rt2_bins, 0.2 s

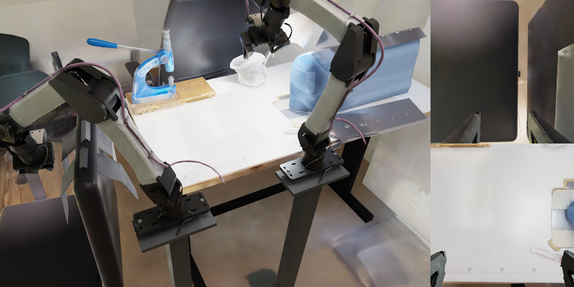R 276 -175 297, 43 0 -90, -1 -100 -1, 90. L 284 527 66, 36 -8 -93, -14 -99 2, 37. Camera -612 381 802, 69 -32 -65, -41 -91 0

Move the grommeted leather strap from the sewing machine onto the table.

0 128 128 128 128 128 128 0 128 128 128 128 128 128 147
